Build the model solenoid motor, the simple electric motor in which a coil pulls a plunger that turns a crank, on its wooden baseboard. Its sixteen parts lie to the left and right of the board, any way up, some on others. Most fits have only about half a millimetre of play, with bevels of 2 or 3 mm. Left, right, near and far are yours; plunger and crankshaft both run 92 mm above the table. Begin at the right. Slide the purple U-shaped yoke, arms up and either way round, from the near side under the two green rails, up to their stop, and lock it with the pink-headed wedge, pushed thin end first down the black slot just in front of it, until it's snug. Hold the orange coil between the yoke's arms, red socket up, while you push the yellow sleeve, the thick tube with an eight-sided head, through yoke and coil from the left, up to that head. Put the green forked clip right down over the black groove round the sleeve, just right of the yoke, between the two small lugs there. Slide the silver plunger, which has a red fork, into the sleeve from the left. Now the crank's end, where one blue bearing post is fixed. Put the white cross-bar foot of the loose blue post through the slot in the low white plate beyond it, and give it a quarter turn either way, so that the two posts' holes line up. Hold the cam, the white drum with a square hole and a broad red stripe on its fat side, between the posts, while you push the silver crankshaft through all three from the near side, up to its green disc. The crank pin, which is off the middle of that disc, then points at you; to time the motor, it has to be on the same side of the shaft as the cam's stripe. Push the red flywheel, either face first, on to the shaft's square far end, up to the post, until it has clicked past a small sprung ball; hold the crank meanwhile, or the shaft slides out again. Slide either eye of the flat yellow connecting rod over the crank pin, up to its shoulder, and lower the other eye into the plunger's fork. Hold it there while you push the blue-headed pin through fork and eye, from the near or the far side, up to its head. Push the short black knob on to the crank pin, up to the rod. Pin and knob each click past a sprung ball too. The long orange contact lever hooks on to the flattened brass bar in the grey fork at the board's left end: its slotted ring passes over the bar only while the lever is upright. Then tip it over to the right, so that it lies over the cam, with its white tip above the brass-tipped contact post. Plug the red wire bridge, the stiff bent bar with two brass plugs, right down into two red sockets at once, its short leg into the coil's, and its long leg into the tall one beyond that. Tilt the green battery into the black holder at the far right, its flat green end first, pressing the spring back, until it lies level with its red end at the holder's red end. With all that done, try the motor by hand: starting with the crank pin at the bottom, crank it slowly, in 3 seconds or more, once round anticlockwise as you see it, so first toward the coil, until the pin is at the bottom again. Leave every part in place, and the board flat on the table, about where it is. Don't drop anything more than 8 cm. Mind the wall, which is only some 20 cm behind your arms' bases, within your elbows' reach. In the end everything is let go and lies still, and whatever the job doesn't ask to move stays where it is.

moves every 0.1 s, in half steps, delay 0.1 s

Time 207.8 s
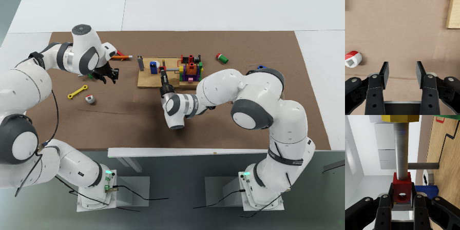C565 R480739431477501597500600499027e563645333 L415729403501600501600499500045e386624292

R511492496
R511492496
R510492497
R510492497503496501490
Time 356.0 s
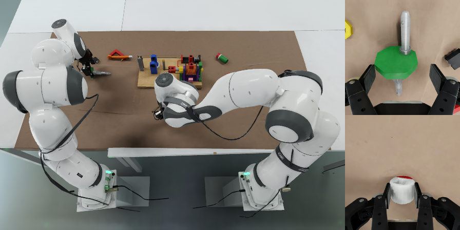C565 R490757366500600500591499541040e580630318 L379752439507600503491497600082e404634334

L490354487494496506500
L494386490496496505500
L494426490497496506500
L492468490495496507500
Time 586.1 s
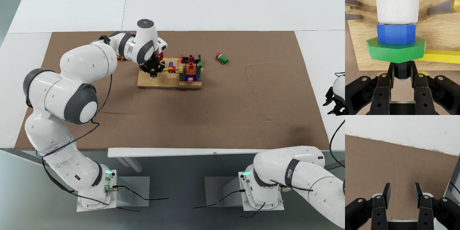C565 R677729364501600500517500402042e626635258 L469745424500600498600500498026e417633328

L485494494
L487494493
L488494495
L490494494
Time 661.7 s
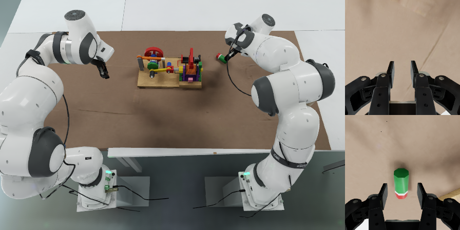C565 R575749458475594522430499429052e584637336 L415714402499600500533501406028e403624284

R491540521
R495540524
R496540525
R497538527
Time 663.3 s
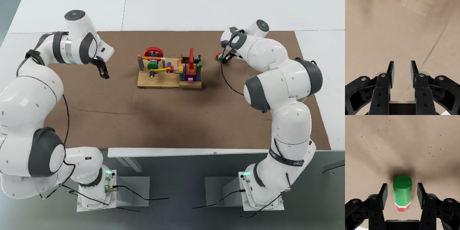C565 R573758461476594523430499429052e580641341 L415714402499600500533501406028e403624284

R497496499
R498492497
R500492496
R501494493
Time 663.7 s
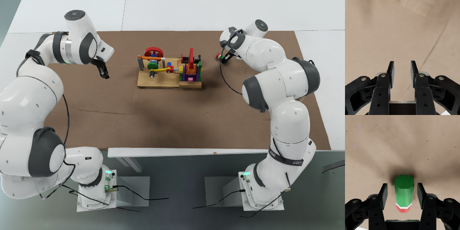C565 R572758462476594523430500429052e580642342 L415714402499600500533501406028e403624284

R501494493
R501494493
R501494493
R501494493
R501494493
R501496493
R501498493
R501500493
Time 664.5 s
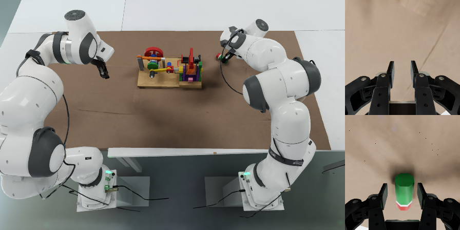C565 R572758462476594524430500429052e580642342 L415714402499600500533501406028e403624284

R499502494
R498502497
hold
hold
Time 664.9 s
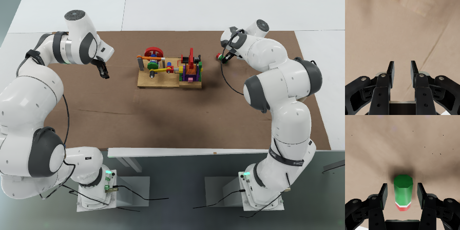C565 R573758461476594523429499429052e580642341 L415714402499600500533501406028e403624284

hold
R497500499502500499460
R500500500502500499460
R500500500502500499460
R503500501502500499468
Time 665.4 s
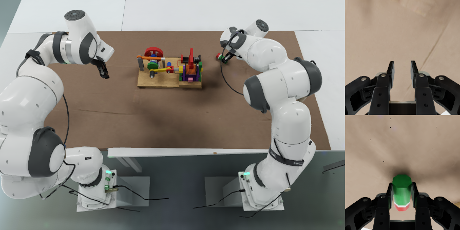C565 R572758461476594523430499429031e580642341 L415714402499600500533501406028e403624284

R503500501502500499470
R503500501500500500470
R503500501500500500470
hold
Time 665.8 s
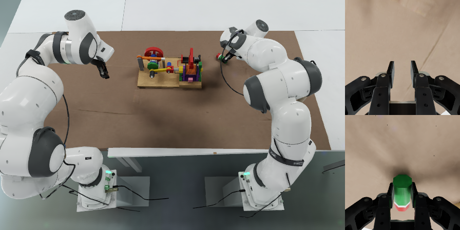C565 R572758461476594523430500429030e581641341 L415714402499600500533501406028e403624284

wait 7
R497474502501498502490
R494446501
R472414504504484511490
R454390503505470518490
R433388503507460521490
R424394508509456525490
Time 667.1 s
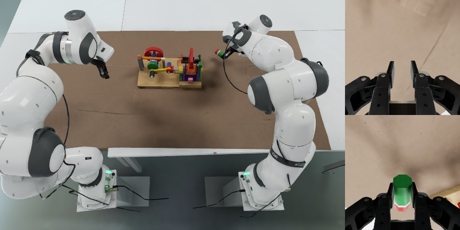C565 R568747461469592524436498423030e583638338 L415714402499600500533501406028e403624284

R416418513509456525490
R409438517509458525490
R426464516506468519490
R423480518506470519490
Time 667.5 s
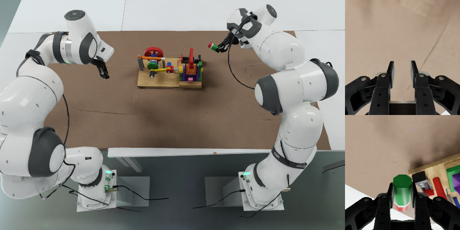C565 R556734461453586520455496411030e587636336 L415714402499600500533501406028e403624284

R417492519506468519490
R430500523504472516490
R427516525504470516490
R418528525506466519490
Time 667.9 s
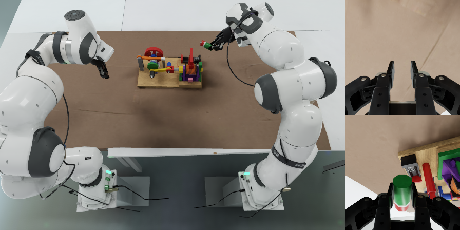C565 R545730461442580515470496405030e587637338 L415714402499600500533501406028e403624284

R433530524504474516490
R432546522504472516490
R432554517505470518490
R443548516504474516490
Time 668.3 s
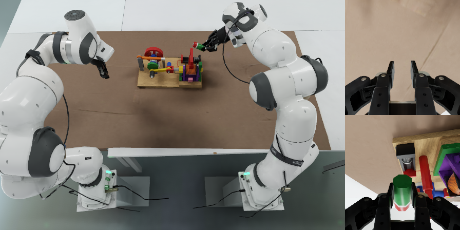C565 R536732461434575510482498402030e585641343 L415714402499600500533501406028e403624284

R449554515502480512490
R456552511500484509490
R461544508499488507490
R466540505498492505490
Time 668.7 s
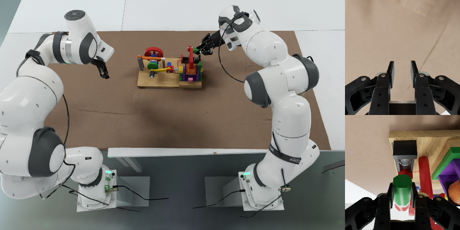C565 R528739461429570504495500400030e583646348 L415714402499600500533501406028e403624284

R471536505497496504490
R475534505
R479530507
R482530508
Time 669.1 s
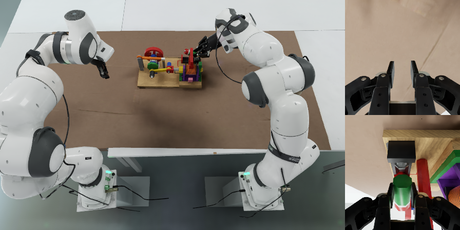C565 R524743459428569502498500400030e581648349 L415714402499600500533501406028e403624284

R483532510
R482532508
R482534508
R483532507
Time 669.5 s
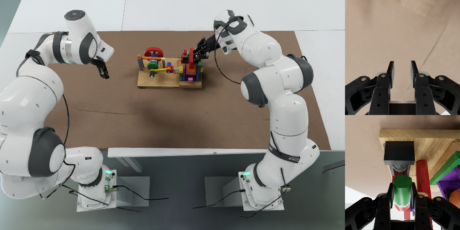C565 R522745459428569501498500400030e581648350 L415714402499600500533501406028e403624284

R487526510
R491522509
R491520509
R491518509
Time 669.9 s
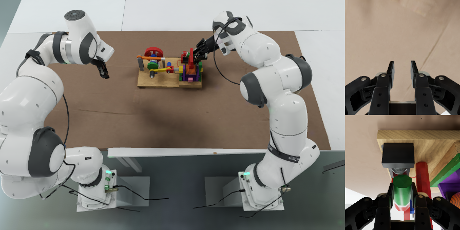C565 R522746458428569501498500400030e580649350 L415714402499600500533501406028e403624284

R491518509
R493518508
R496512509
R498506508
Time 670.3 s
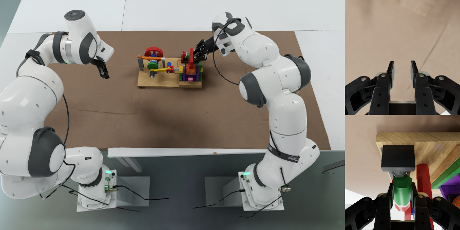C565 R521748459428569501497499400030e580650351 L415714402499600500533501406028e403624284

R498500508
R498496505
R501494502
R502496499
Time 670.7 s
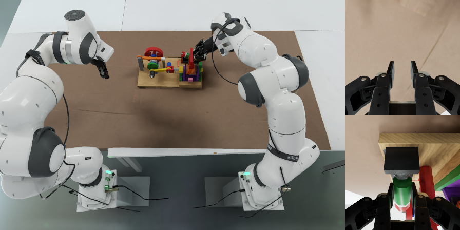C565 R520749460428569502498500400030e579651352 L415714402499600500533501406028e403624284

R503498498
R503498498
R501498497
R500498496
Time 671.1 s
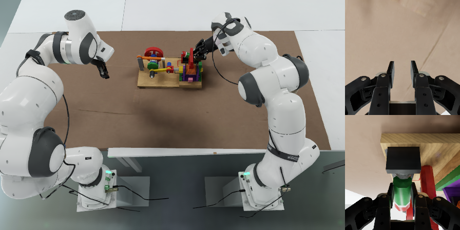C565 R521748460428569502497500400030e579651352 L415714402499600500533501406028e403624284

R500498496
R500498496
R500498496
R500498496
R500498496
R501498497
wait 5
R503504498
R505510497
R510516497
R511522496
R516520496
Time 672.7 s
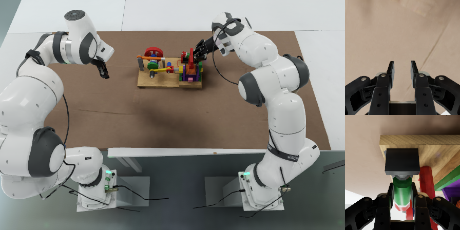C565 R521749460427569501497499400030e580651352 L415714402499600500533501406028e403624284

R518518499
R519516501
R522516502
R526518502
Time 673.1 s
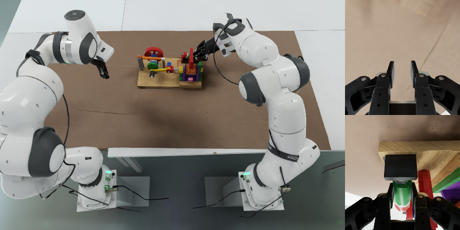C565 R523750459427569501497498400030e580651352 L415714402499600500533501406028e403624284

R528520501
R531520501
R533522502
R529522502
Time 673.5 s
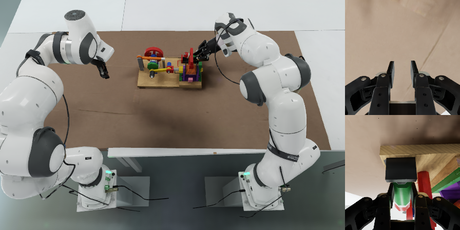C565 R525750459427568501497497400030e581651353 L415714402499600500533501406028e403624284

R526522502505500497490
R524522502505500497490
R524522502505500497490
R524522502505500497490
R526522502505500497490
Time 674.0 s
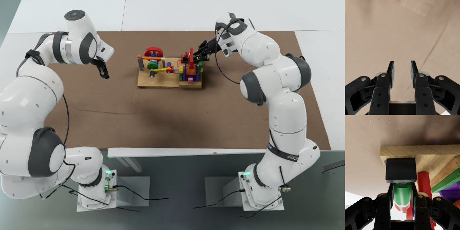C565 R525750459426568501497497400030e581651353 L415714402499600500533501406028e403624284

R526522502
R526522502
R526522502504500495490
R523522501504500486490
R522522502503500477490
R522522502503500469490
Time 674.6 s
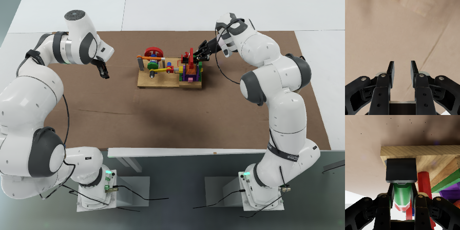C565 R525750459426567501497498400030e581651353 L415714402499600500533501406028e403624284

R522524502501500461490
R522524502501502456490
R522524502500502454490
R523524501501502456490
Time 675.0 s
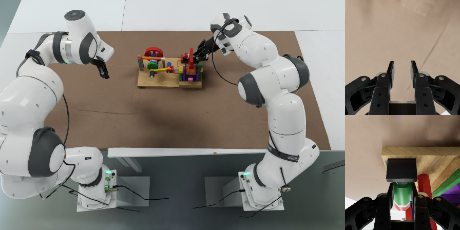C565 R525751459435576501498499400030e579650351 L415714402499600500533501406028e403624284

R523522501499500457490
R522520502499500457490
R522522502499500457490
R520524503499500457490
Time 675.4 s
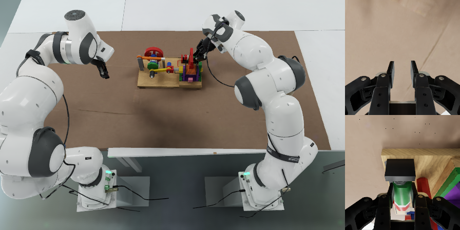C565 R525751459448585501498499400030e575650349 L415714402499600500533501406028e403624284

R516526505499500457490
R511528503498500455490
R506530503498500455490
R506528503498500464490
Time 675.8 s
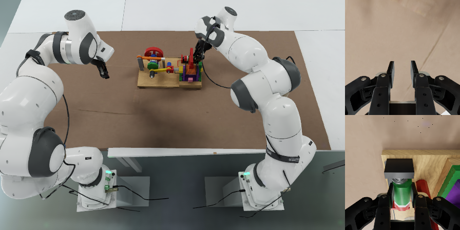C565 R525752459461592501498500400030e572651347 L415714402499600500533501406028e403624284

R508528502497500474490
R511526503496500481490
R514524501497500483490
R516524500498500485490
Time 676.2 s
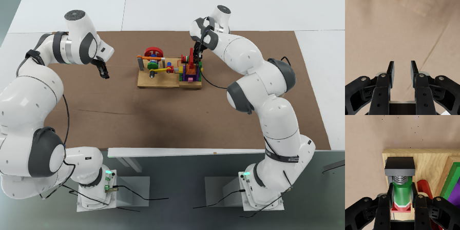C565 R524752459468595501497500400030e569652347 L415714402499600500533501406028e403624284

R516524500498500485490
R513522499499500487490
R512522498498498488490
R512522498498498488490
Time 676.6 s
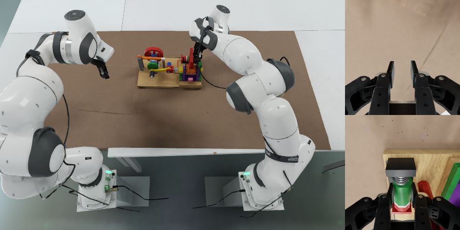C565 R524752459469595501497500400030e569653347 L415714402499600500533501406028e403624284

R512522498498498488490
R512520498498500488490
R508510498499500494490
R502498499500500500490
R502498499501500502514
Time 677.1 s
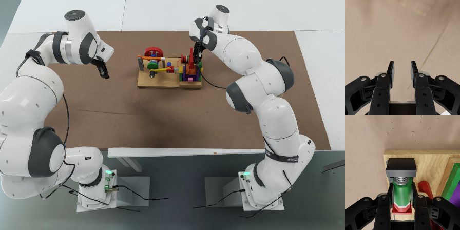C565 R524753459470595500497500400030e569653347 L415714402499600500533501406028e403624284

R502498499501500502508
R502498499501500502508
hold
R498494501
